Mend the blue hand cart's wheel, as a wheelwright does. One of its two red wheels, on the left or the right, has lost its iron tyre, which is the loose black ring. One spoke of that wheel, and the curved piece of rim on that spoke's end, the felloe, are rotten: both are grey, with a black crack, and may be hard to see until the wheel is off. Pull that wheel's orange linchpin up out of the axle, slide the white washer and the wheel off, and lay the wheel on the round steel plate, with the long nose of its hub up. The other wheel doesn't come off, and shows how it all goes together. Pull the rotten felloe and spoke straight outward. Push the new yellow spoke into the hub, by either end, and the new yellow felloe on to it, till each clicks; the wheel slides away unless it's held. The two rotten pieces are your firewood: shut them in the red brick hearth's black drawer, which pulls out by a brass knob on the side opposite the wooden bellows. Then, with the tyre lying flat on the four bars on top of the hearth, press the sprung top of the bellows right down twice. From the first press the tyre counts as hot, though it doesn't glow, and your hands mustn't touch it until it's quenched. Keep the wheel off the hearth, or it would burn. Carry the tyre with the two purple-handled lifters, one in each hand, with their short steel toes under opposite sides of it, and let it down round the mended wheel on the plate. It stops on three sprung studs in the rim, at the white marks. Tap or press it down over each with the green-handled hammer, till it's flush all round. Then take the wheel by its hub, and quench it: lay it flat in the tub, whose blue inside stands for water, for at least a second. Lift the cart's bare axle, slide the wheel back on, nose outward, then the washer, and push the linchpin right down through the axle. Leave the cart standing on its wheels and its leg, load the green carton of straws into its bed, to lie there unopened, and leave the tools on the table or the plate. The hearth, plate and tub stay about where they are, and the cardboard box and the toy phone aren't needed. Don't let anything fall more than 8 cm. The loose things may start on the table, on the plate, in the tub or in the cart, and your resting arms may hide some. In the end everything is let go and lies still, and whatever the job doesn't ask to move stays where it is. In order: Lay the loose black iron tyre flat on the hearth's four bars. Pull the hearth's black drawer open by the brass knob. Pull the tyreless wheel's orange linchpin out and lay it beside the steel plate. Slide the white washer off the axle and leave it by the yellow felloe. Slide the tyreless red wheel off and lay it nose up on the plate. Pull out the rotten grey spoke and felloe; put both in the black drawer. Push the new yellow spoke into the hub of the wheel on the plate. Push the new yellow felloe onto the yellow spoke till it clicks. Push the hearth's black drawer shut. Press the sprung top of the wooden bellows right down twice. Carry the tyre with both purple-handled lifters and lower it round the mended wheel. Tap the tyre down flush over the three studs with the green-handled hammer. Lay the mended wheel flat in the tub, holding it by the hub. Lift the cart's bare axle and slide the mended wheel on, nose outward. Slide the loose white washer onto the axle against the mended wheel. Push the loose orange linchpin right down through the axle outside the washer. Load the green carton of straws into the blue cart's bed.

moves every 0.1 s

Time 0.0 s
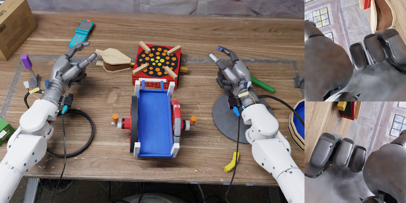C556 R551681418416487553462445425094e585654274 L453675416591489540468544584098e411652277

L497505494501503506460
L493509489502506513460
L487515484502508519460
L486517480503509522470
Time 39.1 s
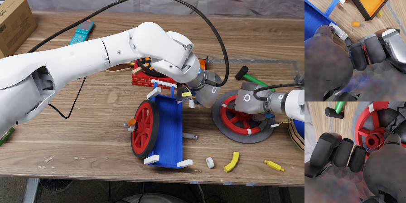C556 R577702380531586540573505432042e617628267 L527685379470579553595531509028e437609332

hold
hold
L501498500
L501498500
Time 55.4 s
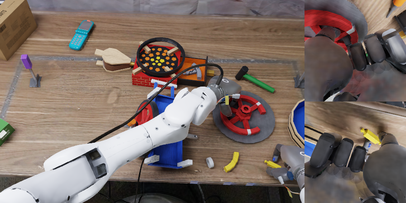C556 R591709336490598517438507422024e582642204 L566707384519598500533493594010e459644305

hold
hold
R500500501500500501475
R500500501499500501475
R501499501500500500492
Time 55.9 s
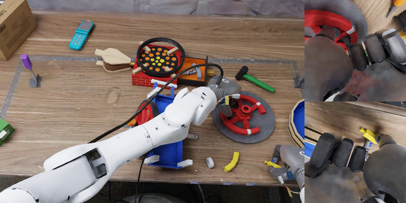C556 R590709336489598516438506422010e582642204 L566707384519598500533493594010e459644305

R501499501500500500492
R501500500500500500492
R501488503
R501475507
R500476529501499499492
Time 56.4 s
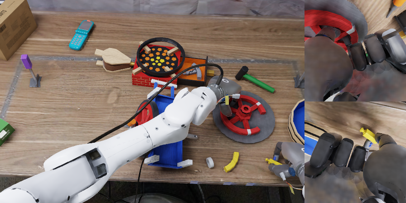C556 R590705338489598515438505422010e584643206 L566707384519598500533493594010e459644305

R498485549502497499492
R496489559502496499492
R496491560501496500492
R496491557502497500492
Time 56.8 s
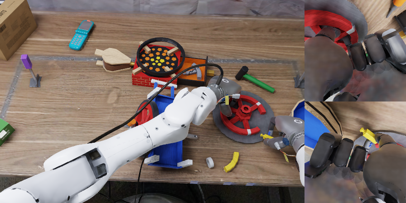C556 R590702358489598515441506419010e589650224 L566707384519598500533493594010e459644305

R497491553502497499492
R496500540
R498507529
R498513514
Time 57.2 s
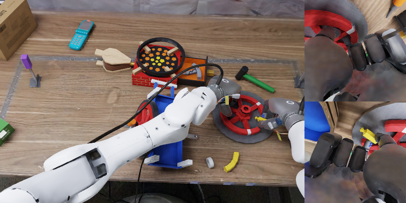C556 R589704372489598516443507418010e590654237 L566707384519598500533493594010e459644305

R499513506e503499506
R500508501e504498502
R501503500
hold
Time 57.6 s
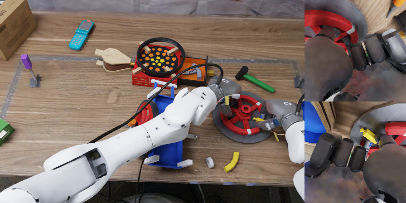C556 R589706373489598516443507418010e591654239 L566707384519598500533493594010e459644305

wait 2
R498501502
R495501504
R496500503
R496500502
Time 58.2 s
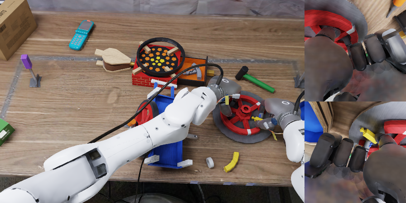C556 R588707374489598516443507418010e591654239 L566707384519598500533493594010e459644305

R496500502
R494500502
R494500502
R493500502
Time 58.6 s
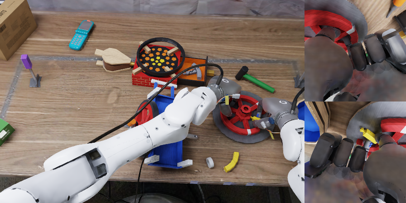C556 R586707375490598516443507418010e590654240 L566707384519598500533493594010e459644305

R493499502
R493499502
R492499502
R491499503
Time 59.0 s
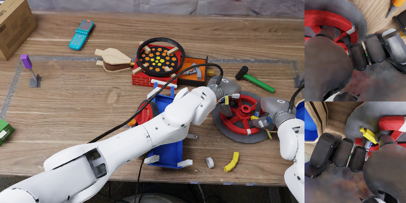C556 R585707375490598516443507418010e589655241 L566707385519598500533493594010e459644305

R490499503
R490499503
R490499503
R489499503 L501501499
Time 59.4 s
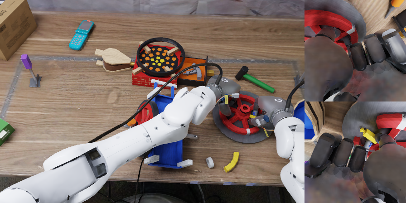C556 R583707376490598516442507419010e588656242 L565707385519598501533493594010e459644305

R488499503 L502501498
R487499503 L503501497
R486499503 L503501496
R487499502 L504501495
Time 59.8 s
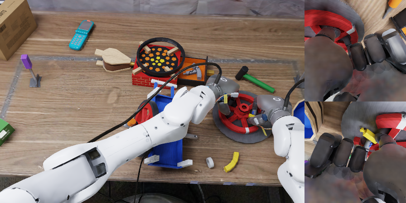C556 R583707377491598516442508419010e588656243 L565707386519598501532493594010e459644305

R487500501 L505501495
R488500501 L505501494
R488499501 L505501494
R488499500 L505501494
R488500500 L505501494
R488500500 L505501494
R488499500 L505501494
R488499500500499501515 L505501494
R488500500500499501515 L505501494
R488500500500498502510 L505501494
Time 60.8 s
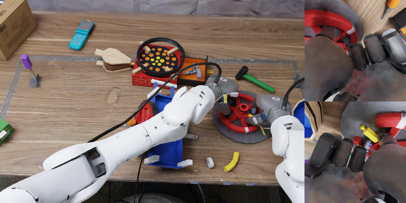C556 R582706377492598516441508419019e587656243 L565707386519598501532493595010e459644305

R489500500500498502500 L506501493
R489500500 L506501493
R489500500 L506501494
R489500500 L506501494
R489485497500497502500 L506501493
R490470495500496501500 L506501493
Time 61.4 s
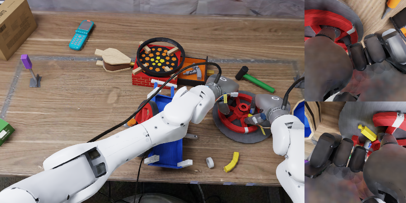C556 R580704377489598515443506418020e589655242 L564707386519598501532493595010e459644305

R488464485501487498500 L506501493
R489468474501480496500 L506501493
R486479464500476495500 L506501493
R487487461500475495500 L505501494
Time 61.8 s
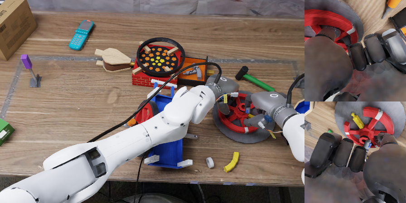C556 R572692367488598513469509405021e598648235 L565707386519598501532493594010e459644305

R485495458500475495500 L505501494
R484500456500475494500 L505501494
R482503455500475494500 L505501494
R482503456500475495500 L505501494
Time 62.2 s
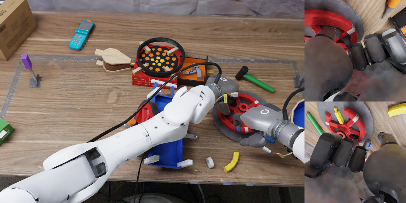C556 R563691350490599510506511401021e607637228 L565707386519598501532493594010e459644305

R483507460499476495500 L505501494
R486512464499477495500 L505501494
R489514472500481496500 L505501494
R492515477500485496500 L505501494
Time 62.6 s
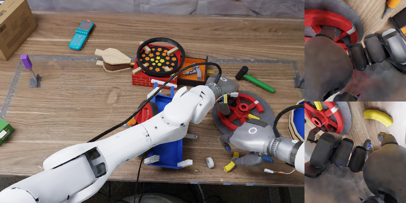C556 R556695338493599508536510407021e613630228 L565707386519598501532493594010e459644305

R494512483499489497500 L505501494
R494509487499491499500e507492507 L505501494
R498505494500495499500 L505501494
R501503497 L505501494
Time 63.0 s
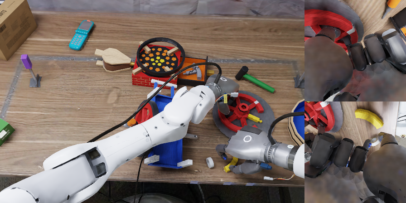C556 R554698334494600507545509411021e615628230 L565707386519598501532493594010e459644305

R500501498 L505501494
L505501494
L505501494
L505501494
L505501494
L505501494
L505501494
L505501494
L505501494
R505509500500501500507 L505501494
R510517500499502499507 L505501494
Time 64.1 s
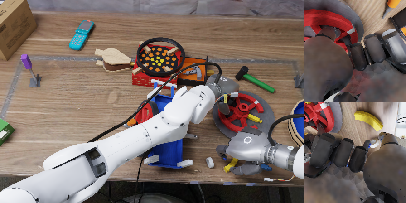C556 R556700333496600507545508411025e615628229 L565707386519598501532493594010e459644305

R508522500 L505501494
R503521501 L505501494
R500516502 L505501494
R498513502 L505501494
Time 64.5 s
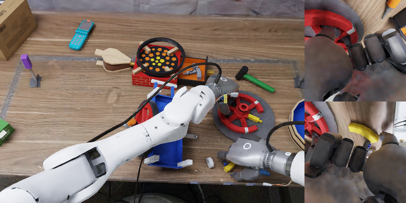C556 R557708333496600506545507411027e614630230 L565707386519598501532493594010e459644305

R498507503 L505501494
R499502502 L505501494
R500499503 L505501494
R500499502 L505501494
R500499502 L505501494
R500499502 L505501494
R500499502 L505501494
R500499502 L505501494
L505501494
L505501494
L505501494
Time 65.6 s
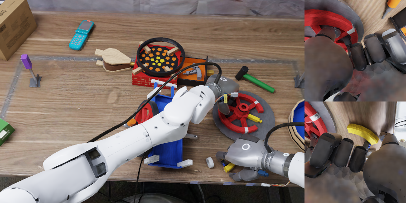C556 R557709333496600506544507411027e614630230 L565707386519598501532493594010e459644305

R500500501500500500472 L505501494
R500500501500500500472 L505501494
R500500500500500500489 L505501494
R500501499500500500489 L505501494
R500501499500500500489 L505501494
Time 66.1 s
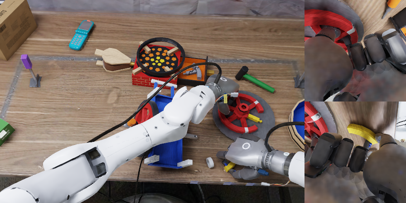C556 R557709334496600507544508411013e614630231 L565707386519598501532493594010e459644305

R502487501 L505501494
R504473502 L505501494
R517467516501496499490 L505501494
R529469526501494499490 L505501494
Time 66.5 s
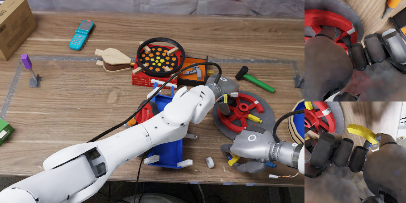C556 R560699337494600506547508412013e617627235 L565707386519598501532493594010e459644305

R541479539501495498490 L505501494
R543488543501495498490 L505501494
R544496543500495498490 L505501494
R543498543500495498490 L505501494
